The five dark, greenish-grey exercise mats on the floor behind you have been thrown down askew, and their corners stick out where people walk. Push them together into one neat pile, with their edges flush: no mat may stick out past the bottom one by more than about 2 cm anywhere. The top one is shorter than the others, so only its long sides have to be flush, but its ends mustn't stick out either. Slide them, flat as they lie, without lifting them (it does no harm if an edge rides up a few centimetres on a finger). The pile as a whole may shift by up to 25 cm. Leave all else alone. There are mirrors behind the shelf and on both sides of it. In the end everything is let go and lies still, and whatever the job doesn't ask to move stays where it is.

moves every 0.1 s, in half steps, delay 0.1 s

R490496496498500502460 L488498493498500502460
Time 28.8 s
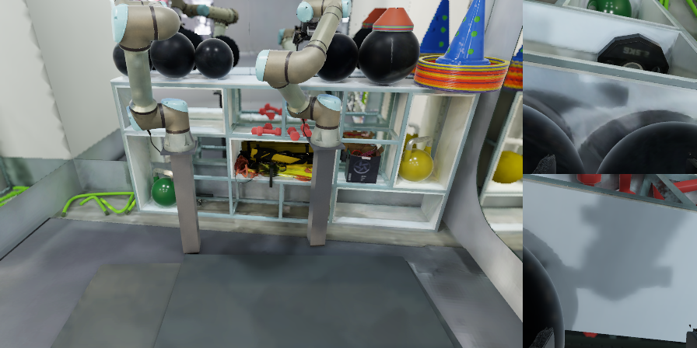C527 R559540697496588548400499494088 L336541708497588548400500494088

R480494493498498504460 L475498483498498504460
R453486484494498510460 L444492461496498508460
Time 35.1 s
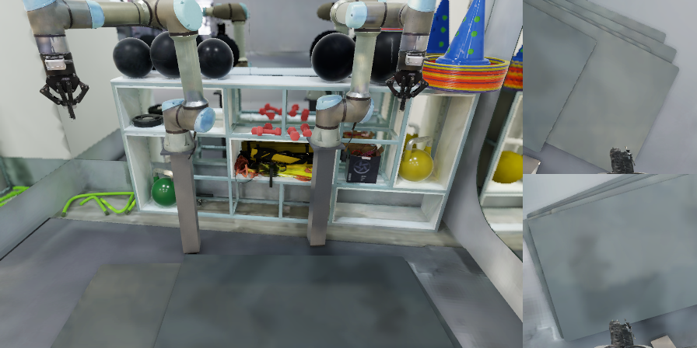C527 R614565507500600498405501530000 L355565487500600498410499456000

R586636506502534500500 L425636487502466500500
R586636506500532500500 L425638487502466500500
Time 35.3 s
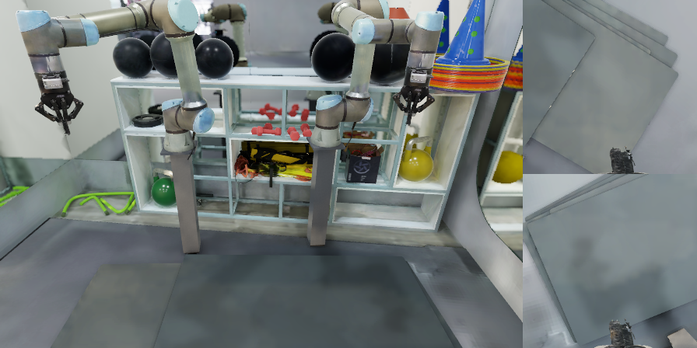C527 R624580508500600499409501542000 L347580486500600498416499445000

R586636506500534500500 L423638488502466500500
R586638506500532500500 L425638489500466502500
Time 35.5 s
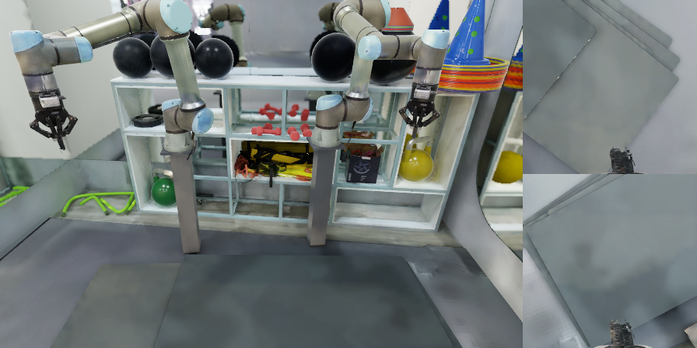C527 R632592508500600498414501551000 L340592484501600499423500436000

R586638506502534500500 L423636489500466500500
R586638506502532500500 L425636489500466500500
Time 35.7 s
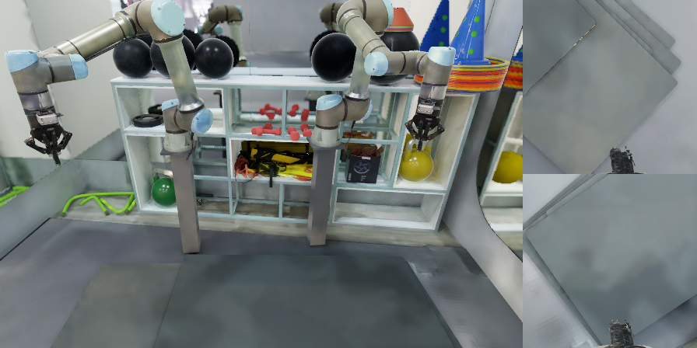C527 R640604509500600498420501560000 L333604483500600499430499428000

R586636506502534500500 L423638488502468500500
R586636506500532500500 L427638487502466500500
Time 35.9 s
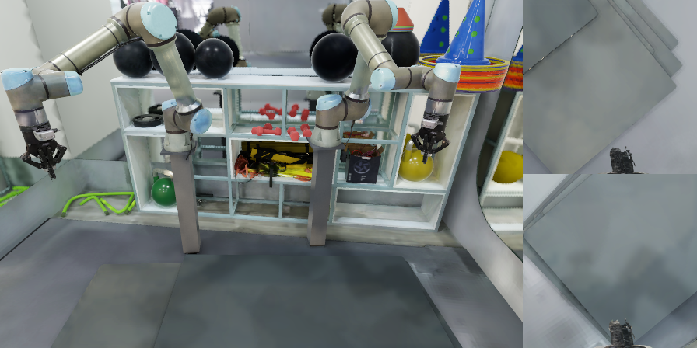C527 R647616509500600499427501568000 L326616482501600499438499421000

R584636506500534500500 L425638489502466500500
R586638506502532500500 L423634488500466500500
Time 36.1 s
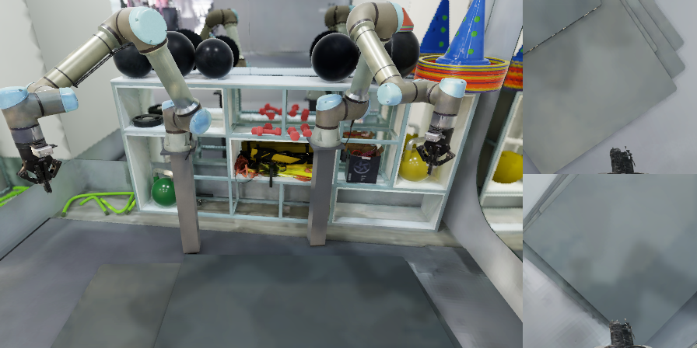C527 R655628509500600499434501575000 L320629481501600500447500415000

R584638506502534500500 L423636488500468500500
R586638506502532500500 L423636488500466502500
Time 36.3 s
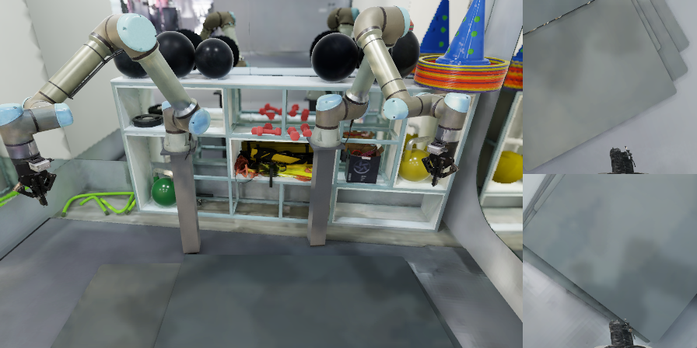C527 R663640510500600499442501582000 L313641480501600500456500410000

R586636506500534500500 L425636487500466502500
R588636506500532500500 L425636487500466500500
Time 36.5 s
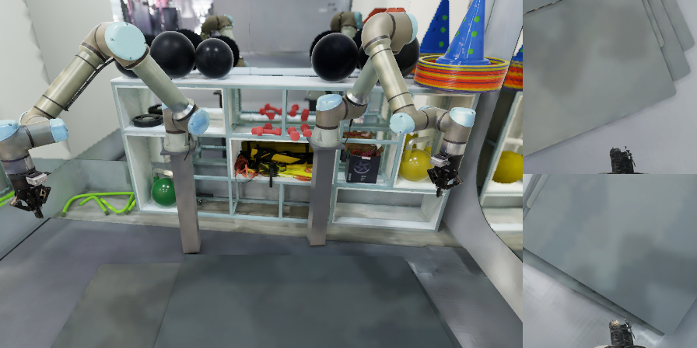C527 R670653510500600499451500587000 L306653479501600500466500406000

R586636506500534500500 L423636489500468500500
R586638506500532500500 L423638489500466500500
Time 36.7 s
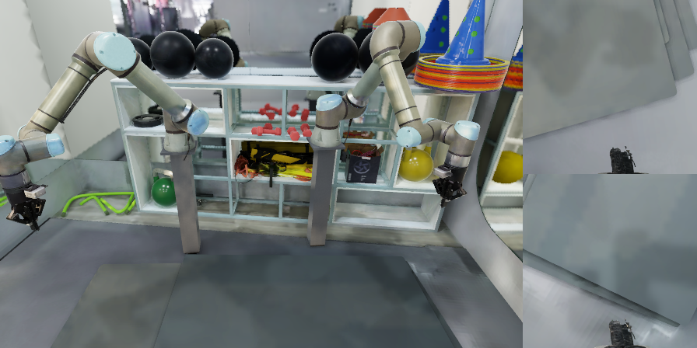C527 R678665511500600499460500592000 L300665478500600500476500403000

R586638504502534500500 L425638487500466500500
R586636504502532500500 L425636487502466500500
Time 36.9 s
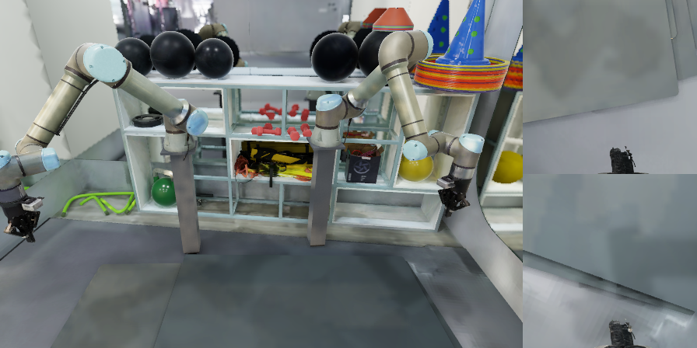C527 R686677511500600499470500595000 L293677477500600499486499401000

R578624504502530500500 L433624489502470500500
R568610507500526500500 L440610493500474502500
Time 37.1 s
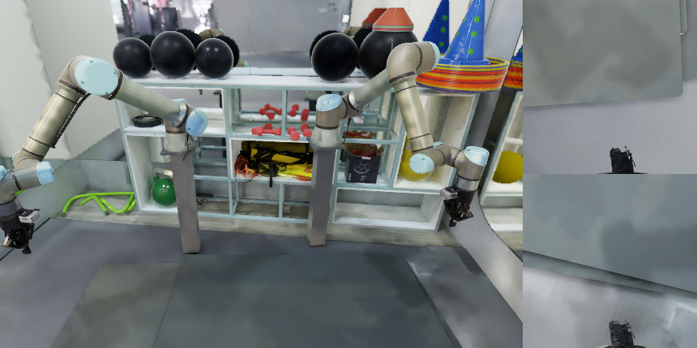C527 R693689511500600500480500598000 L286689476501600500497500400000

R548576504500518500500 L460576494500482500500
R532552505500512500500 L472552497500488500500
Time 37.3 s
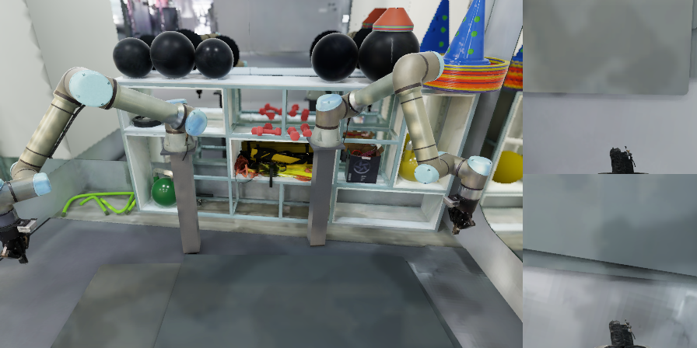C527 R698696512500600500486500599000 L282697475500600500503500400000

R514524501 L490522498
R506512502 L496512500
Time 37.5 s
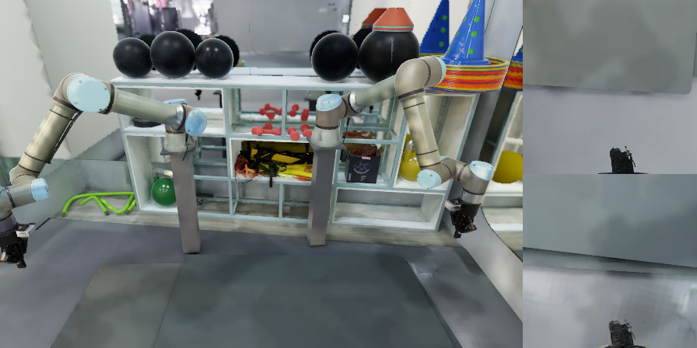C527 R701701512500600500490500600000 L279702474500600500507500400000

hold
hold
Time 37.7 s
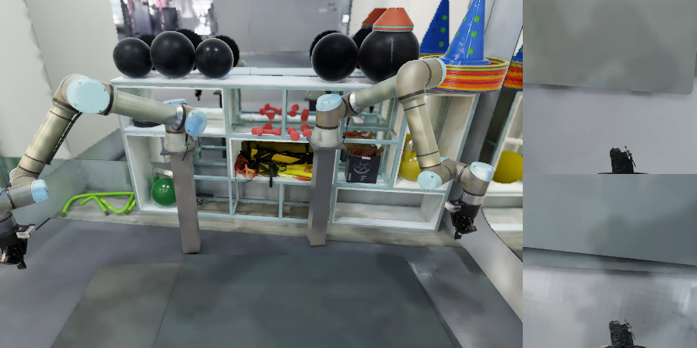C527 R702703512500600500491500600000 L279703475500600500508500400000

hold
R504520502 L498520504
R506540506 L494538508
R516586509498500498500 L489584519
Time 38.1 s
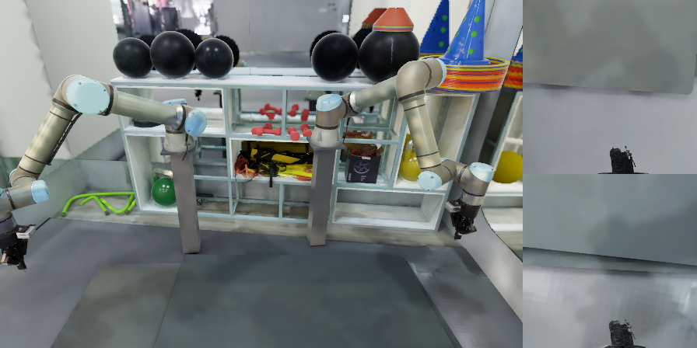C527 R702704512500600500491500600000 L279705475500600500508500400000

R523618515496500498500 L483614527498500500500
R529650517 L482646535
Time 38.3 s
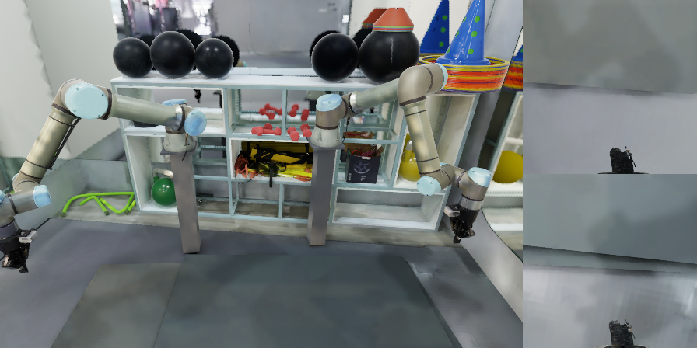C527 R704712513500600499491501600000 L278712476500600500508500400000

R529656519496500500500 L482650537496500500500
R529660519496502500500 L482654537
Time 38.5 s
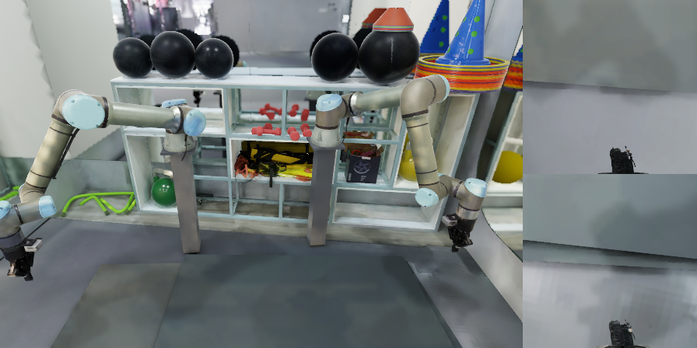C527 R706721514500600498491502600000 L276722479500600499508499400000

R529658521494502500500 L482654537
R529658519 L482654537498500498500
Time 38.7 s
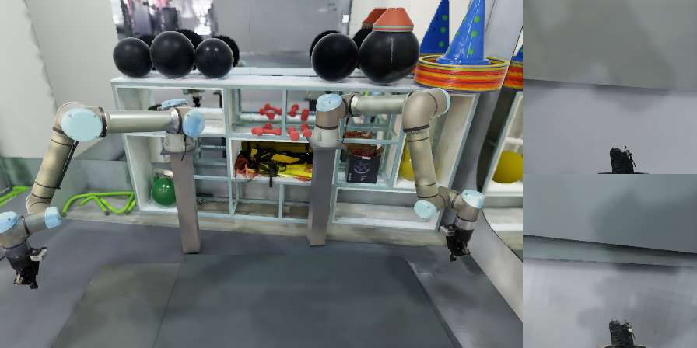C527 R709739516501600496492504600000 L274739483500600498508498400000

R529658519496500500500 L482654537
R527658519 L482654537496502500500
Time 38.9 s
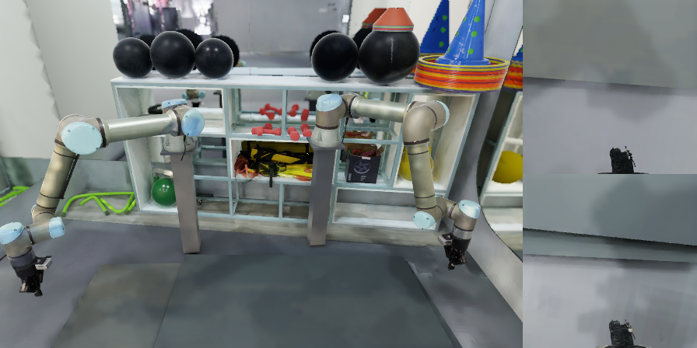C527 R712753518501600495492505600000 L272753486501600498508498400000

R527658521496500500500 L482654537
R519650515 L487646531496500500500
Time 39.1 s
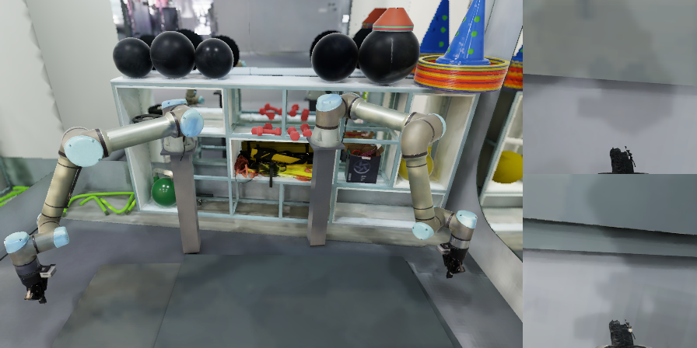C527 R715767519501600494492506600000 L271766489500600497508496400000

R511646516 L495640522
R488620509504500500500 L516616507
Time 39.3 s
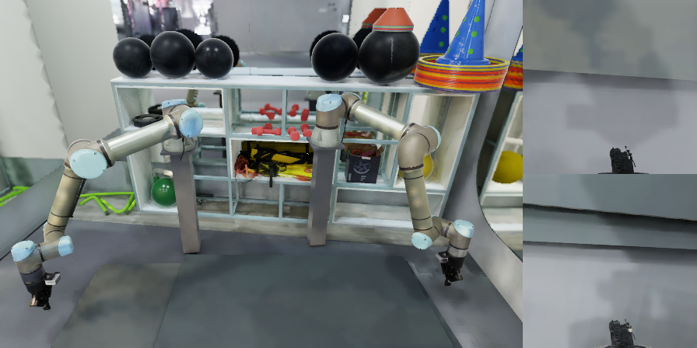C527 R716781520501600493492507599000 L269779492500600495508495400000

R472600507506500502500 L530598499
R452564502510500502500 L545562488
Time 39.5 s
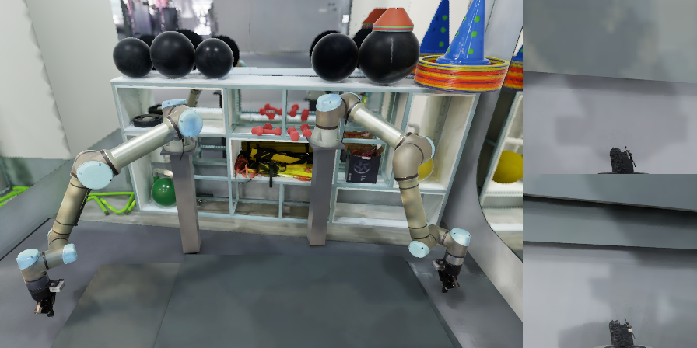C527 R716790521501600493492507599000 L270788492500600495508495400000

R446546498510500502500 L551544482
R448522496508500500500 L553520482
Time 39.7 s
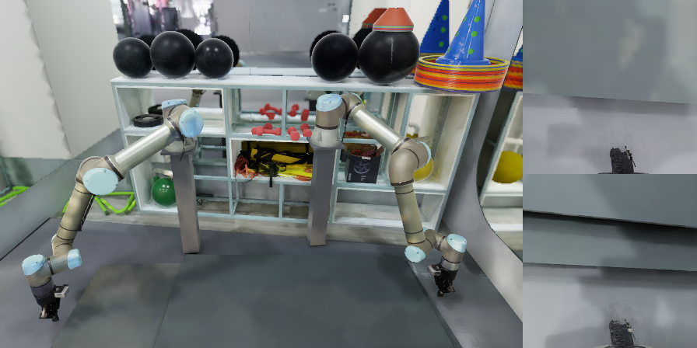C527 R713796521500600496492504600000 L273795492500600495508495400000

R456514500 L551514484
R472506501 L546504490
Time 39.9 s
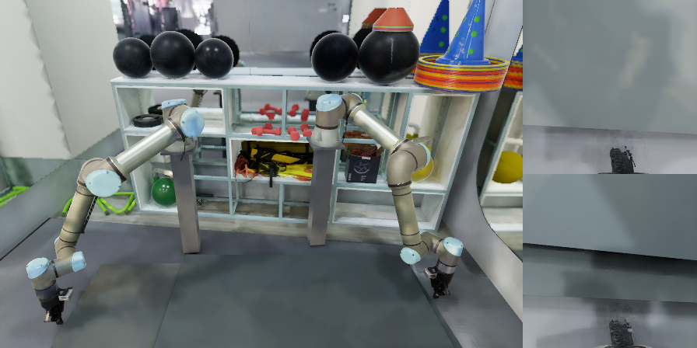C527 R707799521500600499492501600000 L280797489501600495508495400000

R488500497 L542498490
R498498496 L542496494
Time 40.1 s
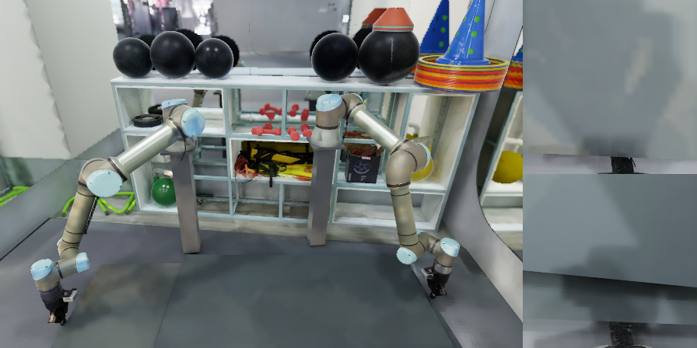C527 R704800521500600499492501600000 L283798489501600495508495400000

L546498494
L544498494
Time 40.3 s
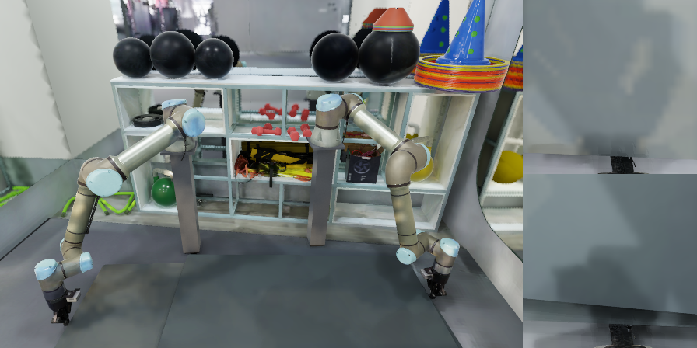C527 R704800521500600499492501600000 L287798488500600495508495400000

R502498498 L544498496
L544498496
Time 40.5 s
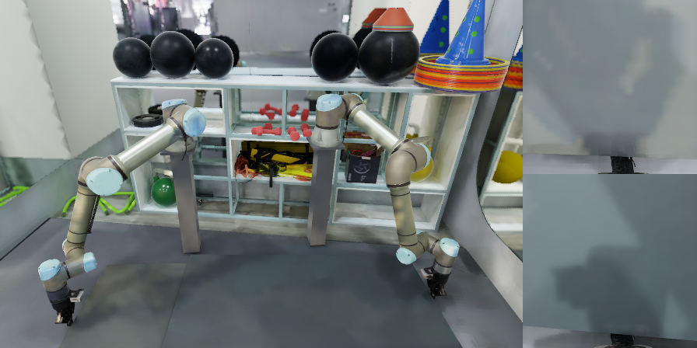C527 R704800521500600499492501600000 L291798488500600495508495400000

L546498496
L546498494
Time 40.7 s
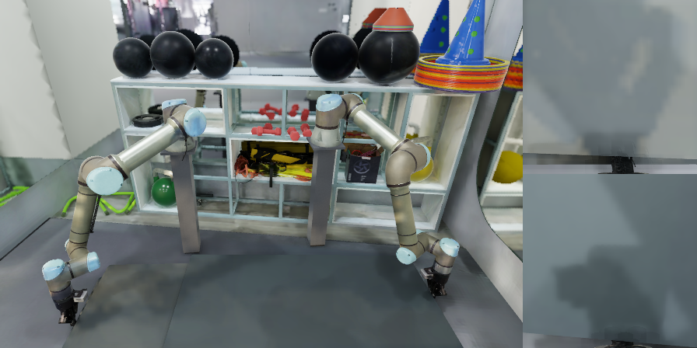C527 R704800521500600499492501600000 L295798488500600495508495400000

L546498496
L546498496
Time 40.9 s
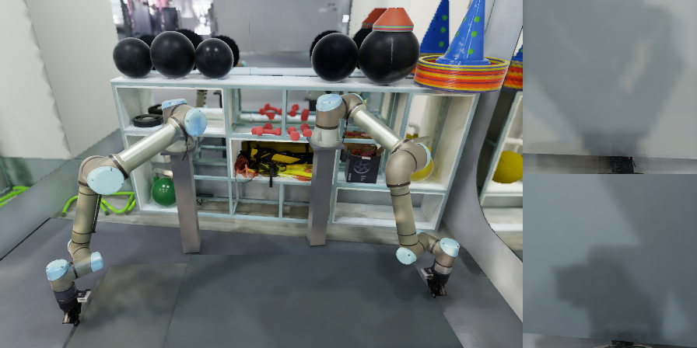C527 R704800521500600499492501600000 L299798487500600495508495400000

L546500496
L546500496
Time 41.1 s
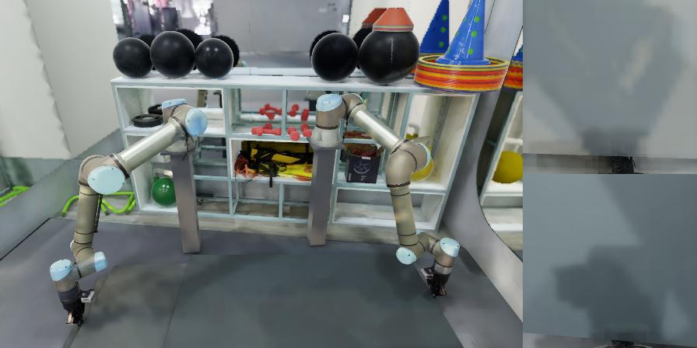C527 R704799521500600499492501600000 L303797487500600495508495400000

L548500496
L548498496
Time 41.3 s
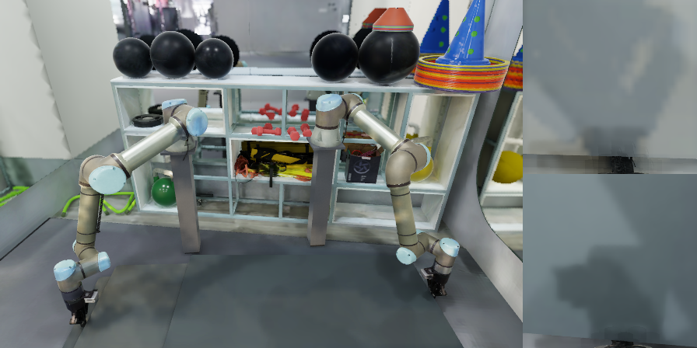C527 R704799521500600499492501600000 L305798487500600495508495400000

L546498494
L546498496
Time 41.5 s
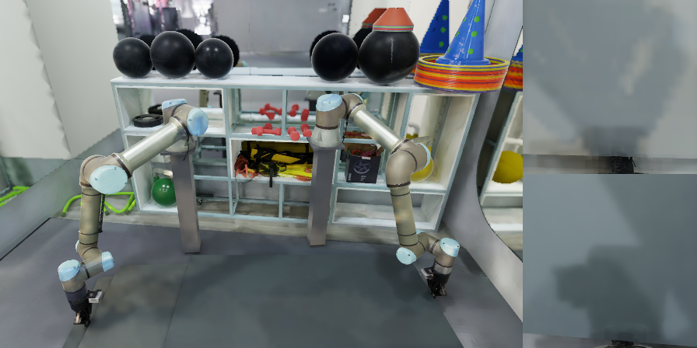C527 R704799521500600499492501600000 L311798487500600495508495400000

L546498496
L546498496
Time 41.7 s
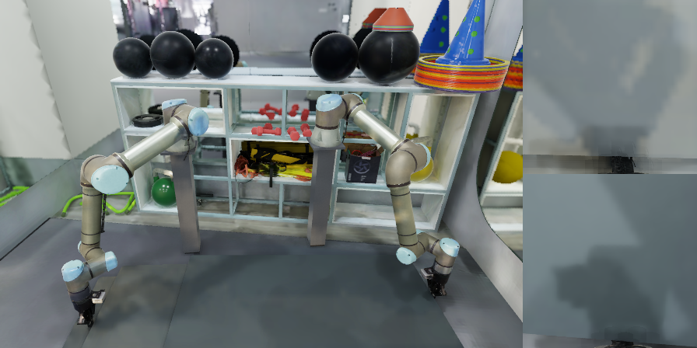C527 R704799521500600499492501600000 L314797486500600495508495400000

L546498496
L538500496
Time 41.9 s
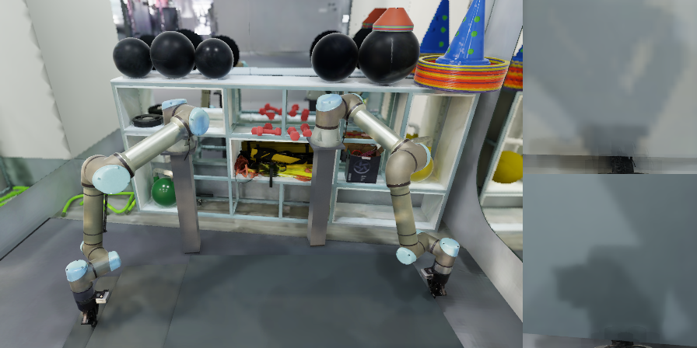C527 R704799521500600499492501600000 L317797486500600495508495400000

L532500497
L518500497
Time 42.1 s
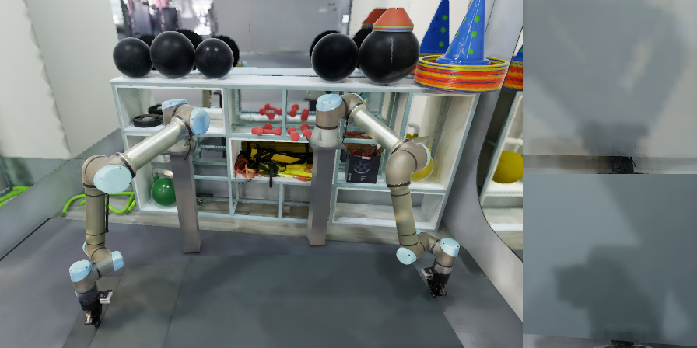C527 R704799521500600499492501600000 L321797486500600495508495400000

L512500499
L478498507
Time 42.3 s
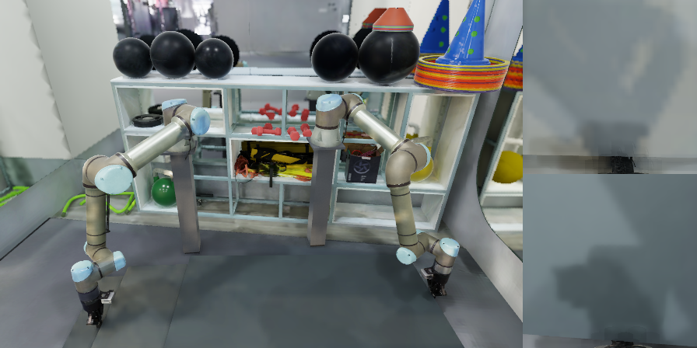C527 R704799521500600499492501600000 L323797486500600495508495400000

L453498514
R496500500 L401496527
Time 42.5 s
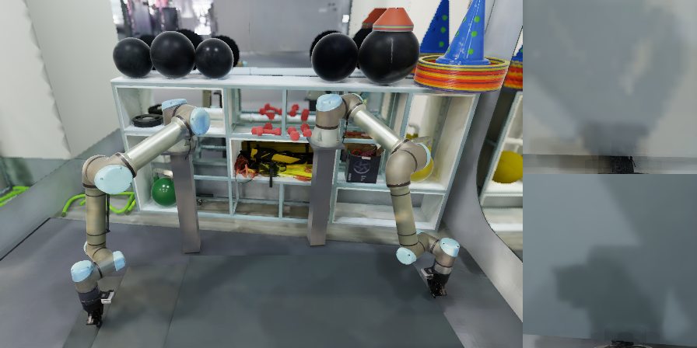C527 R704799521500600499492501600000 L323798486500600495508495400000

R492500500 L373496534
R478500499 L354498541
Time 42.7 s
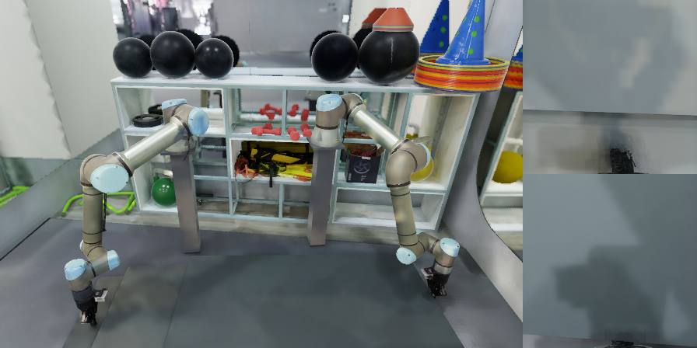C527 R704799521500600499492501600000 L316797488500600495508495400000

R470498497 L358500541
R456500496 L383508533
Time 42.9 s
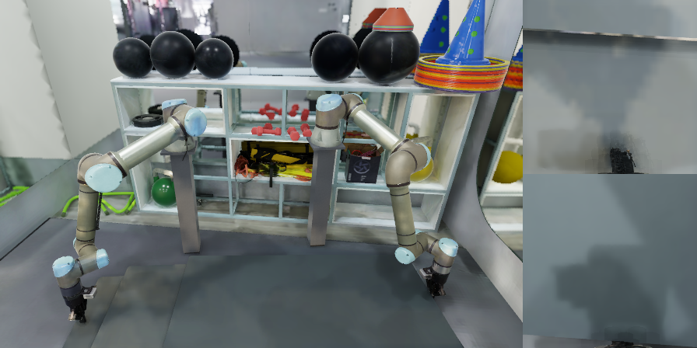C527 R702800521500600499492501600000 L299797492500600495508495400000

R452500496 L413514528
R446500496 L465522516
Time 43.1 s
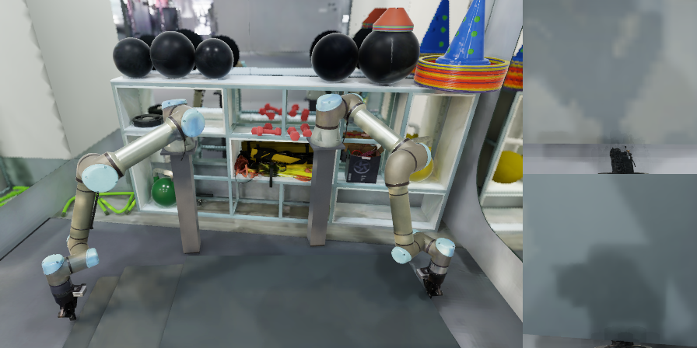C527 R698799520500600499492501600000 L288797495500600495508495400000

R446500498 L496524508
R448500498 L526522503
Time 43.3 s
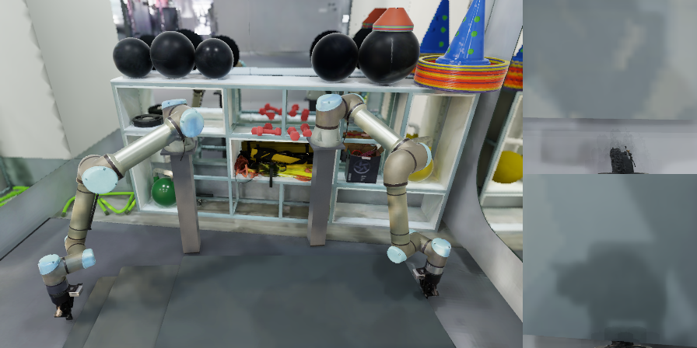C527 R694799520500600499492501600000 L285799496500600495508495400000

R448500496 L530514503
R448500496 L526508503
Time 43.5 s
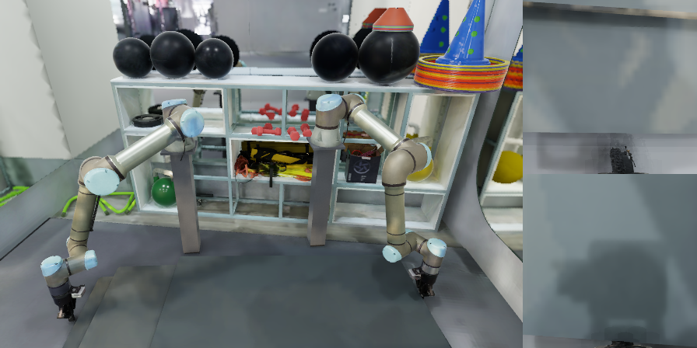C527 R689800520500600499492501600000 L287801497500600495508495400000

R446500496 L520504501
R448500498 L508500500
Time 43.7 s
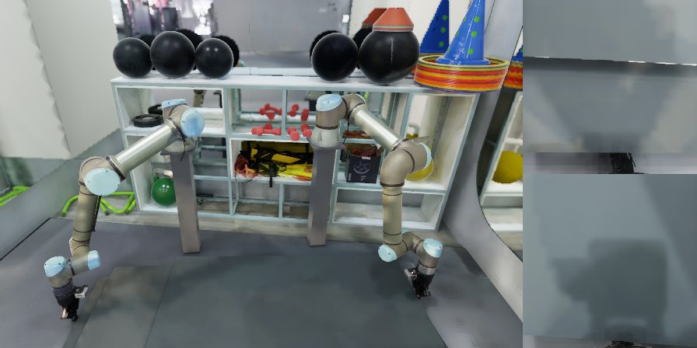C527 R684800520500600499492501600000 L290802497501600495508495400000

R448500498 L504500500
R452500496
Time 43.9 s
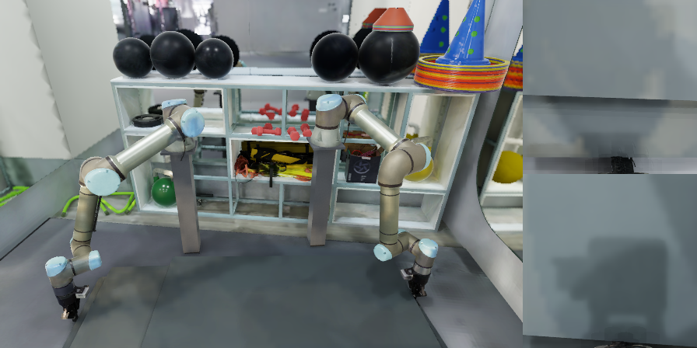C527 R681800520500600499492501600000 L290802497500600495508495400000

R454500496
R462500498
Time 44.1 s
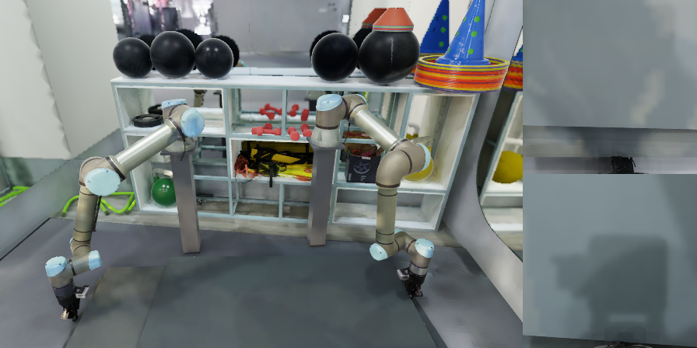C527 R676800520500600499492501600000 L290802497500600495508495400000

R466498498
R474498497
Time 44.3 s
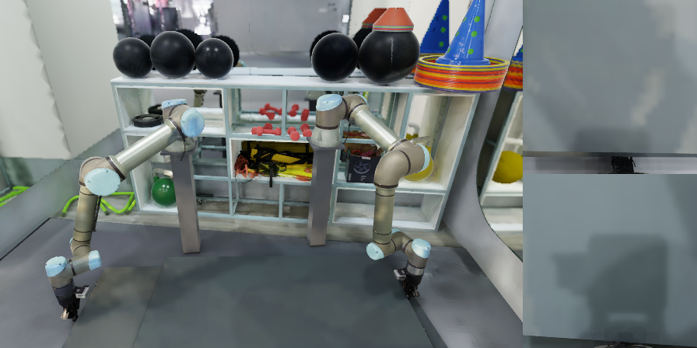C527 R672800520500600499492501600000 L290802497500600495508495400000

R478500497
R488500499
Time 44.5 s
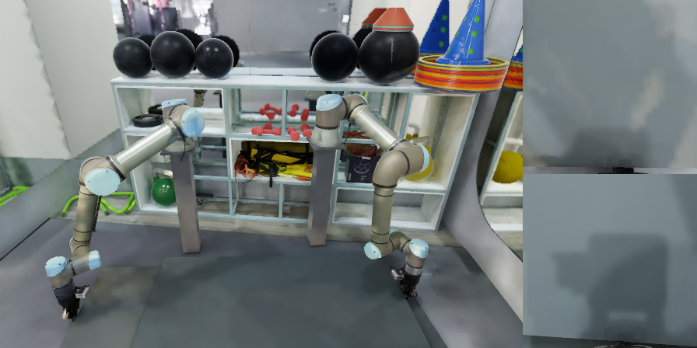C527 R670800520501600499492501600000 L290802497500600495508495400000

R492500498
R516498493 L504502502
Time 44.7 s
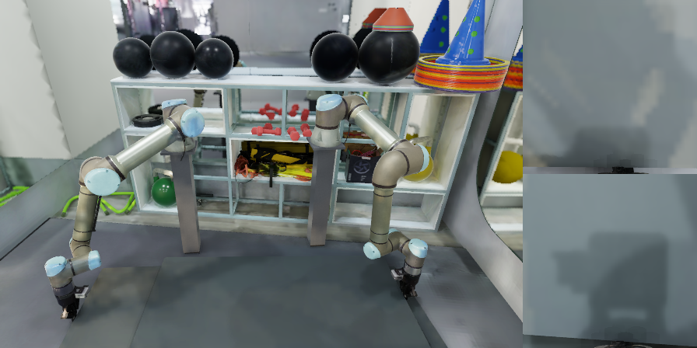C527 R670799520501600499492501600000 L290802497500600495508495400000

R539498488 L506502502
R585496470 L506502502
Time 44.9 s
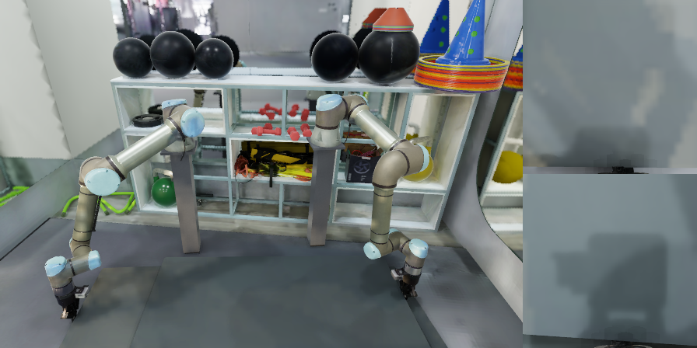C527 R671799519500600499492501600000 L290802497500600495508495400000

R612498459 L504502502
R612504457
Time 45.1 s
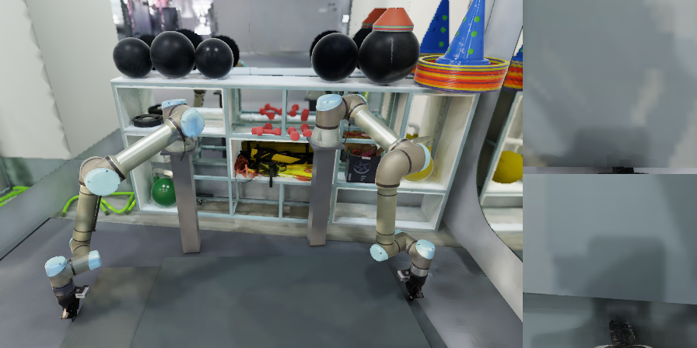C527 R679799516500600499492501600000 L290802497500600495508495400000

R592508464
R545514480
